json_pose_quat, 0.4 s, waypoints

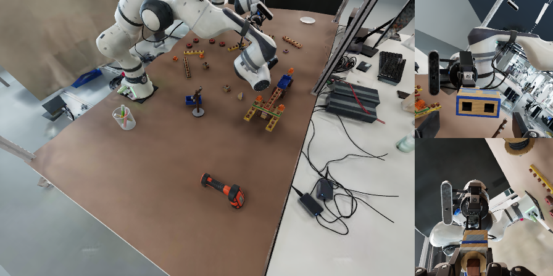R 557 -136 283, -46 89 2, -46 -22 -86, 31. L 518 -49 292, 24 -97 5, -81 -17 57, 82. Camera 821 -1087 765, -29 48 -83, 87 49 -2
{"right": {"position": [0.557, -0.136, 0.283], "rotation": [0.625, -0.698, 0.018, 0.348], "gripper": 0.031}, "left": {"position": [0.518, -0.049, 0.292], "rotation": [0.595, 0.645, -0.245, 0.412], "gripper": 0.082}}

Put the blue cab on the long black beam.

{"right": {"position": [0.574, -0.135, 0.279], "rotation": [0.630, -0.683, 0.042, 0.367], "gripper": 0.000}, "left": {"position": [0.534, -0.052, 0.290], "rotation": [0.587, 0.646, -0.234, 0.427]}}
